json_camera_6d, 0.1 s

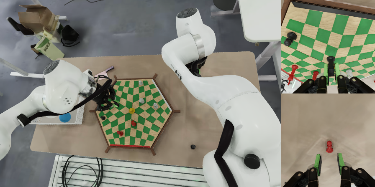R 273 -100 842, 33 51 80, 81 -59 4, 33. L -124 50 818, 50 41 76, 34 -90 27, 11. Camera 853, -19 -34 -92
{"right": {"position": [0.273, -0.100, 0.842], "rotation": [-0.489, -0.630, 0.604, 0.809, -0.586, 0.045], "gripper": 0.033}, "left": {"position": [-0.124, 0.050, 0.818], "rotation": [-0.798, -0.129, 0.589, 0.342, -0.901, 0.266], "gripper": 0.011}}

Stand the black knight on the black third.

{"right": {"position": [0.273, -0.100, 0.842], "rotation": [-0.488, -0.631, 0.603, 0.810, -0.585, 0.044], "gripper": 0.033}, "left": {"position": [-0.121, 0.053, 0.830], "rotation": [-0.798, -0.128, 0.589, 0.342, -0.901, 0.267], "gripper": 0.000}}
